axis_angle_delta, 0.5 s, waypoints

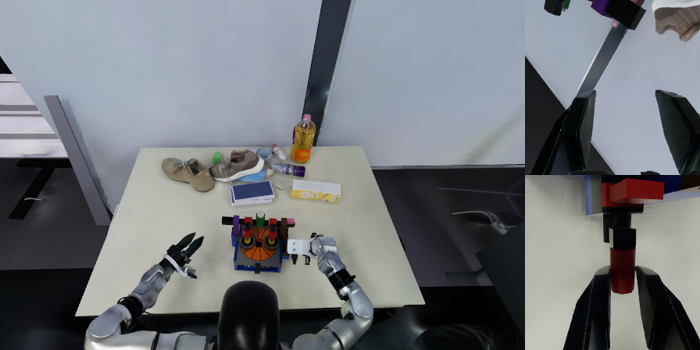R 366 -163 73, 33 27 -91, 94 3 35, 17. L 316 198 198, 83 -55 1, 49 72 -49, 44. Camera -84 -17 987, 66 2 -75, 7 -100 3

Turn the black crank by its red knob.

right position: 2.9 0.0 0.2; rotation: 0.09 -0.82 0.56 0.9; gripper: 1.3
left position: 0.0 0.0 0.0; rotation: -0.31 0.25 0.92 0.5
